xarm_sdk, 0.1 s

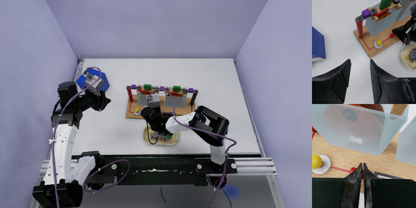R 319 23 58, 91 13 -39, 15 -99 2, 0. L 270 241 253, 73 -52 -43, -58 -82 1, 35. Camera -167 9 942, 50 -1 -86, 0 -100 0
right.set_servo_cartesian([319.1, 23.3, 57.8, 176.4, -66.9, 12.0])
right.set_gripper_position(0)
left.set_servo_cartesian([269.5, 241.3, 252.6, 178.9, -64.4, -34.3])
left.set_gripper_position(341)

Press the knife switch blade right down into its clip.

right.set_servo_cartesian([318.6, 26.1, 50.2, 178.7, -67.8, 9.3])
left.set_servo_cartesian([269.4, 241.0, 252.7, 178.9, -64.4, -34.3])
left.set_gripper_position(337)
